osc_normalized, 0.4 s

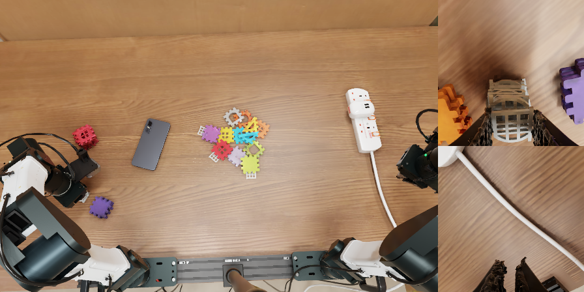R 202 -426 144, -2 1 -100, -67 -75 0, 5. L 214 427 45, -3 1 -100, -67 -75 1, 27. Camera 33 32 908, 33 0 -94, -4 -100 -1

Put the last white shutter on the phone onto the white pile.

[0.000, 0.000, 0.000, 0.000, 0.000, 0.000, 0.89, -0.001, -0.004, 0.002, -0.003, 0.002, 0.003, 0.48]
